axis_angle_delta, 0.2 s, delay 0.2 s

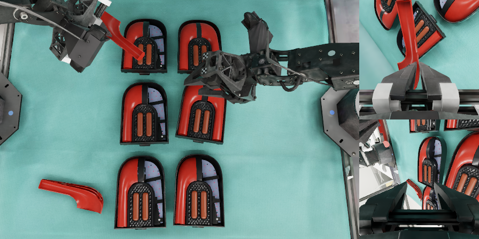R 27 -52 167, 5 78 -62, -12 -61 -78, 46. L 146 144 151, 18 -49 -85, -66 58 -47, 4. Camera -192 -10 791, 23 -1 -97, 1 -100 1

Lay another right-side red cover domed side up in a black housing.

right position: -1.9 0.4 4.3; rotation: 0.98 -0.16 0.11 33.6; gripper: 4.6
left position: -3.3 -9.1 3.8; rotation: -0.66 -0.58 -0.48 35.8; gripper: 0.0
